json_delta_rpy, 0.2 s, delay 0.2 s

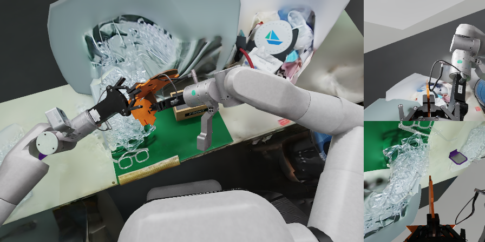R 393 59 298, 23 72 -66, -49 67 56, 4. L 399 98 396, 33 -90 29, -87 -41 -27, 4. Camera 119 20 844, 37 -5 -93, -15 -99 0

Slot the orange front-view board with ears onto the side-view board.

{"right": {"grip": 0.00}, "left": {"position": {"x": -0.3, "y": 3.1, "z": -2.9}, "grip": 0.00}}
